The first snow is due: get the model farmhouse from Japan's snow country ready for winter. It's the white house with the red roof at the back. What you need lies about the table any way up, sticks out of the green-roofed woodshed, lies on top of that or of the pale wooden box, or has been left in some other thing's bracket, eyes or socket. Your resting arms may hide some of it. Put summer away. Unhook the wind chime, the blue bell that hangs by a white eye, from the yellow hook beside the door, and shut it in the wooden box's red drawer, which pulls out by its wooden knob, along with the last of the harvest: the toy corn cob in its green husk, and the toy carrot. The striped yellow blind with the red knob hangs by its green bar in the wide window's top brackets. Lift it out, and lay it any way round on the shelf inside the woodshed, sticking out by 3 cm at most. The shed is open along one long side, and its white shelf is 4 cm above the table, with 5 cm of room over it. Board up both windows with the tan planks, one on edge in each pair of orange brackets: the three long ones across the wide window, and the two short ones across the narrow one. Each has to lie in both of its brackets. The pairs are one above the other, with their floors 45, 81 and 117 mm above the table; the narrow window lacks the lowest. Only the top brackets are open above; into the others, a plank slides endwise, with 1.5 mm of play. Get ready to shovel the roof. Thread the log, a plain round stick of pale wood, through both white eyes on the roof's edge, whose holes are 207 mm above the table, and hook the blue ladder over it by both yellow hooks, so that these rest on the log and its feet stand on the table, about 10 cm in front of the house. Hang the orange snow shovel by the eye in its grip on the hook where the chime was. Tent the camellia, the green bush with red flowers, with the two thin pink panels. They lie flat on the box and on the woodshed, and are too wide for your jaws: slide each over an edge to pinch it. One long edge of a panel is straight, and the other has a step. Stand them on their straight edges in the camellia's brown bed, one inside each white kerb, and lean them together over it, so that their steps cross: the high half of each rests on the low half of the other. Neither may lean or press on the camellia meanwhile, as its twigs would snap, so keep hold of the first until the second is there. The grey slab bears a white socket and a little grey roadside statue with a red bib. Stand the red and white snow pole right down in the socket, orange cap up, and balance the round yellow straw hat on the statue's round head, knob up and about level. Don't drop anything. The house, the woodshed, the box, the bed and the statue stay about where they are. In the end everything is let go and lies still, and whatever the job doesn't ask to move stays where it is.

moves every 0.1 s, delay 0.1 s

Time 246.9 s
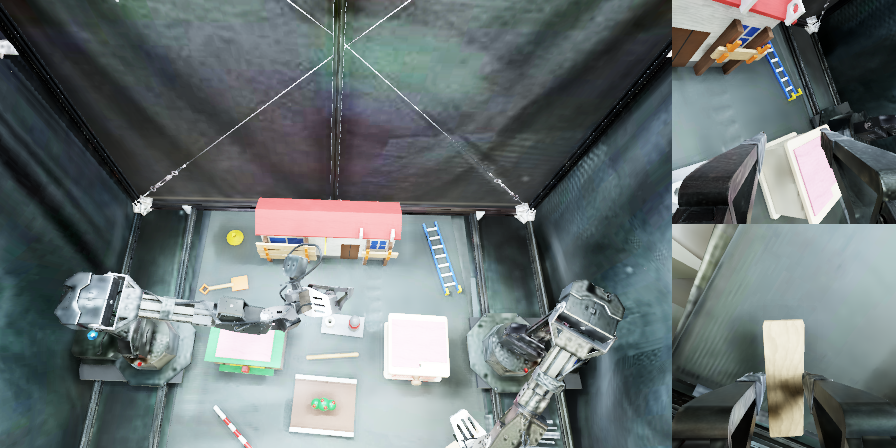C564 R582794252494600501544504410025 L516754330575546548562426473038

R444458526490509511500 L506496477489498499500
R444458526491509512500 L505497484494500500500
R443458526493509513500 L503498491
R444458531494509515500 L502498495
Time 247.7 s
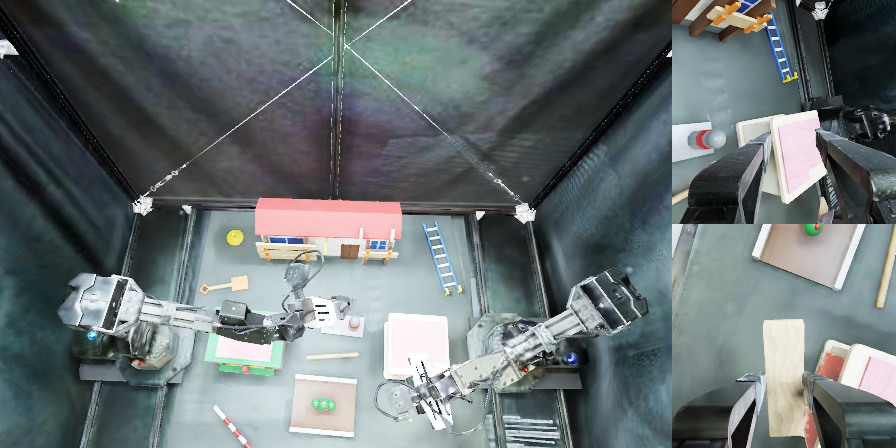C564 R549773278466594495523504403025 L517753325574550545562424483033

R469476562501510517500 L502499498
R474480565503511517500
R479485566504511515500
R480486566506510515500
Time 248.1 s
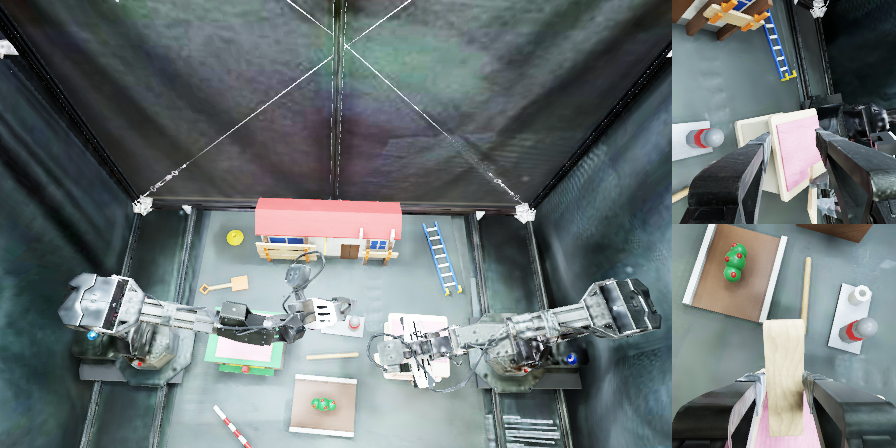C564 R540768301450586504510510401025 L517753324574550545562424482033

R480487568507510514500
R482487560508510512500
R484489552507509511500
R488492536506505508500
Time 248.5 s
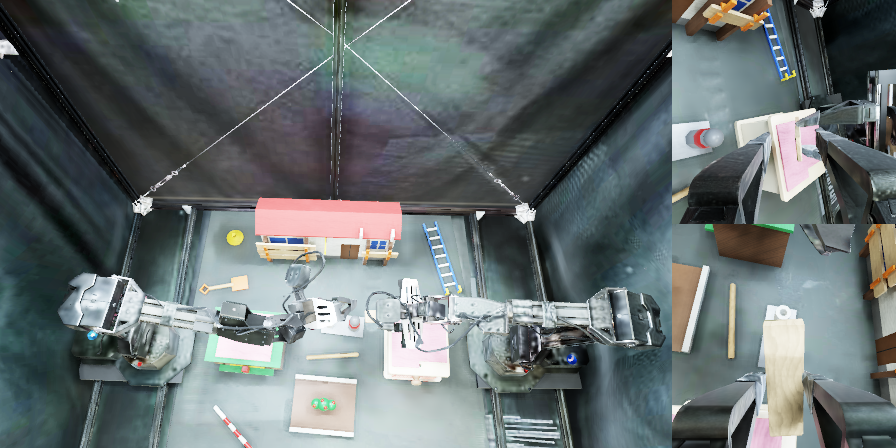C564 R535765322440578519496520402025 L517752324574550545562424482033

R490494527504504506500
R493495515502502503500
R495496507
R496495502
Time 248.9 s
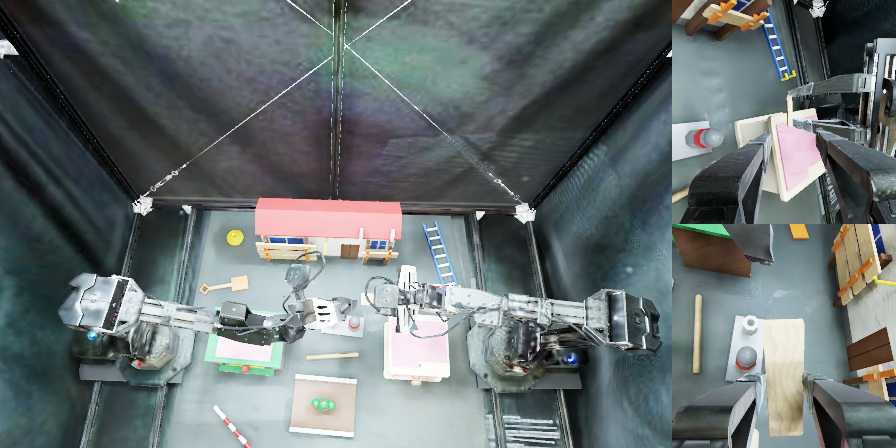C564 R533764329439575523493524403025 L517752324574550545562424482033

R495495501
R495494501
R495494501
R496494501
R497495501
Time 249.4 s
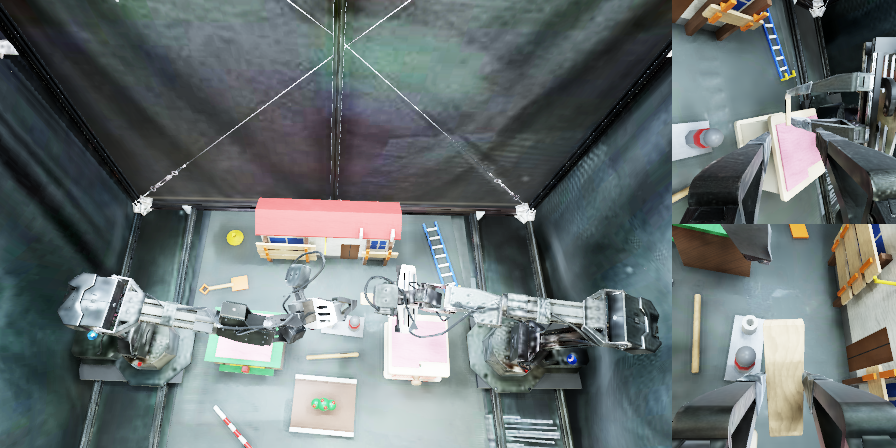C564 R533764329438575523492523403025 L517752324574550545562424482033

R498496501
R498497501
hold
hold
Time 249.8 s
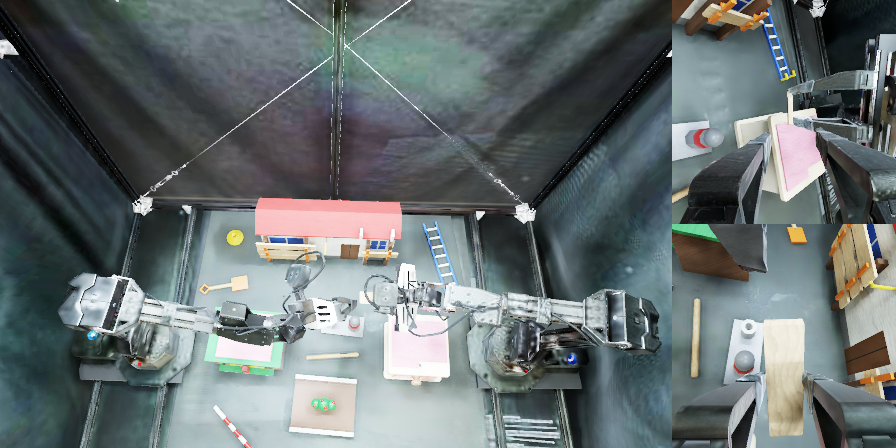C564 R532763329437575523492523403025 L517752324574550545562424482033

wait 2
L508506504
L517513509500501500500
L520514512
L519512515
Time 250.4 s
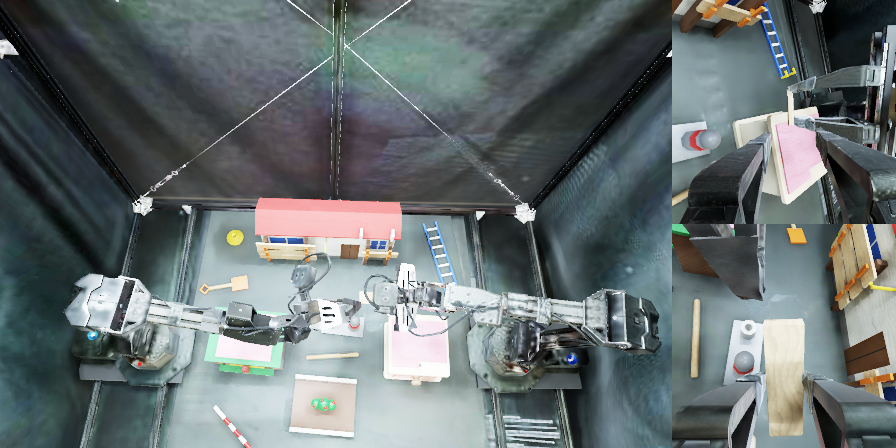C564 R532763329437574523492523403025 L522756325575550544562424481033

L514508512
L511506509
L506502506
L502500504
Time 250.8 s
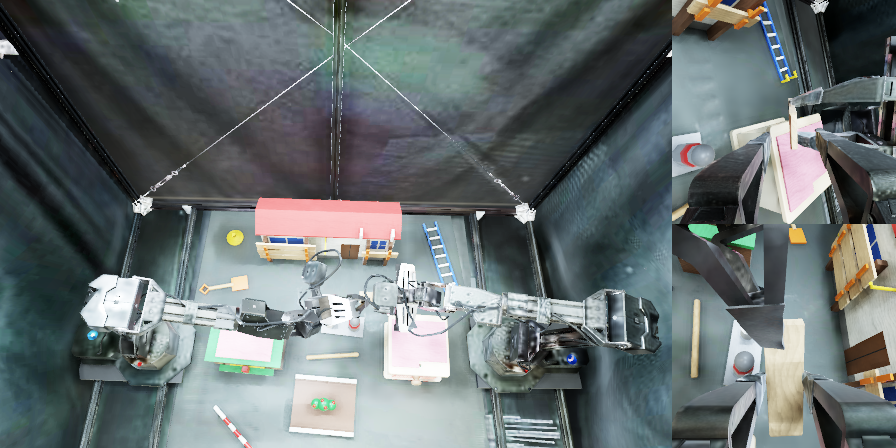C564 R532763329437574523492523403025 L526759328575550544562424481033

L500499503500499499492
L500499503500499499492
L500499503500499499484
L499499502499499499484
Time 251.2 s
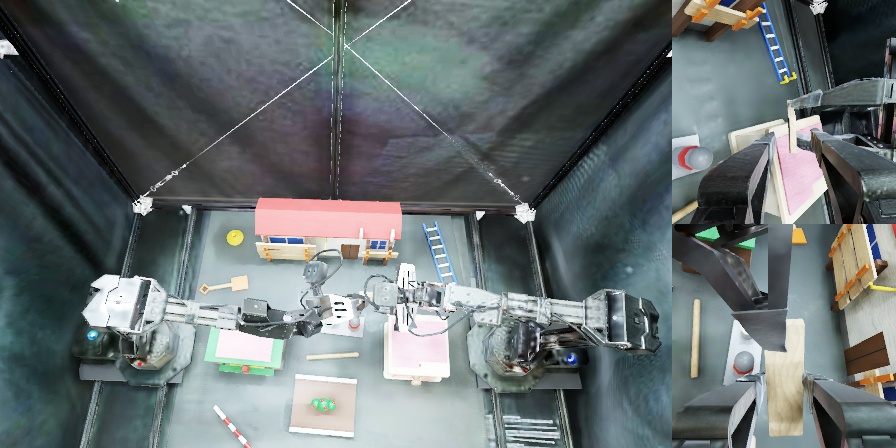C564 R532763329437574523492523403025 L526759328575550544562424481021

L499499502499500499486
L499500502500500500490
L499500502500499500493
L499500500500500500495
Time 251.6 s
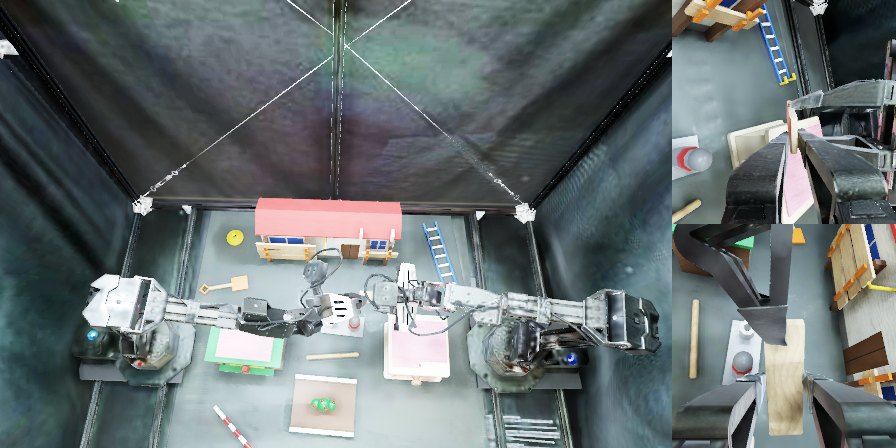C564 R532763329437574523492524403025 L526759329575550544562424481004

hold
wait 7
R500500499500500500514 L493492501494498498496
R500500499500500500514 L486485501488495496496
R508491497500500500509 L476472501479493492496
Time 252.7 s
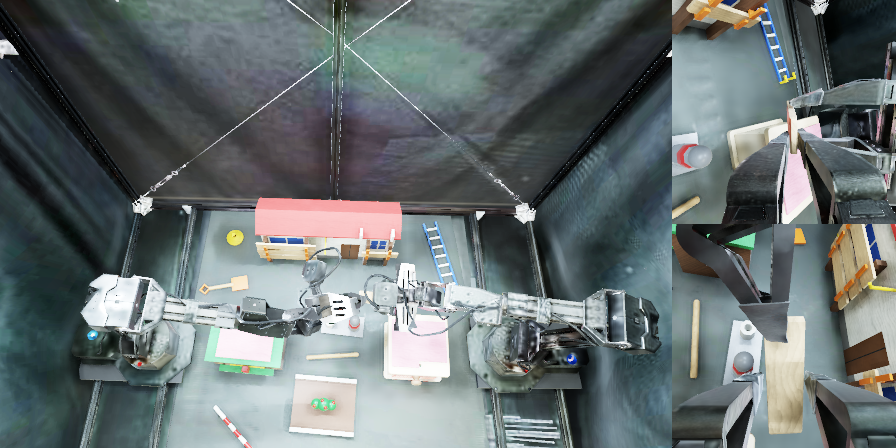C564 R532763329437574523492524403037 L524757329575551543560421487004

R515483495 L469466499474492490496
R519475493501500502500 L466460494470492488496
R519471492502498503500 L466459491468493487496
R506479495506493509500 L470462488471495488496
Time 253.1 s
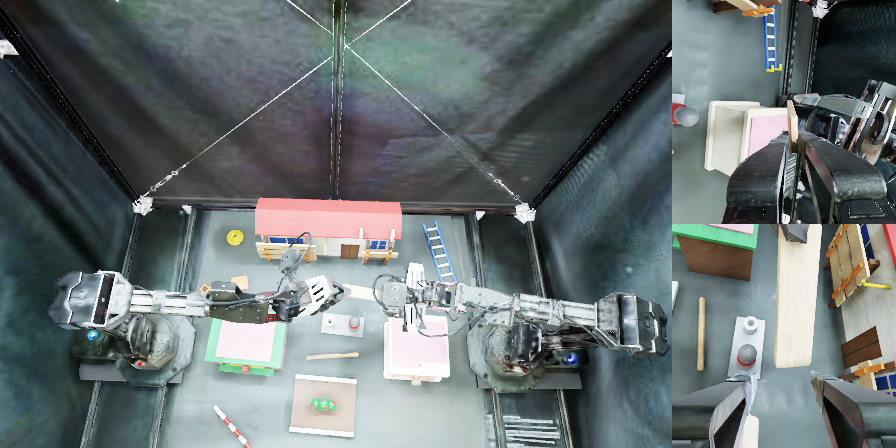C564 R538757327436574523492524403038 L513743328578553533549415521004

R494487499509489515500 L474467488474496489496
R488494503515488521500 L482477489481498491496
R489495506518489525500 L488484491486499494496
R493496505518492523500 L495494495492500497496
